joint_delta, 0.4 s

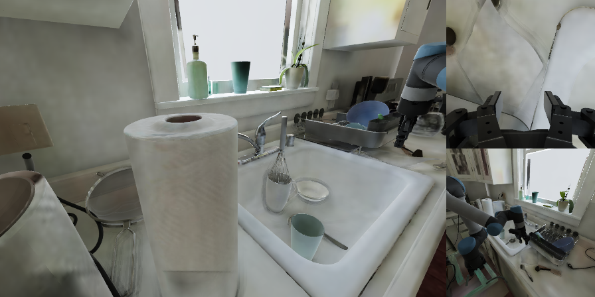R joints -232 -102 130 -130 -96 117, 341 -254 293, 6 -23 -97, -18 96 -23, 46. Camera 210 612 521, 76 -53 -38, -58 -82 -2

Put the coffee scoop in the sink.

R315717282629557377501
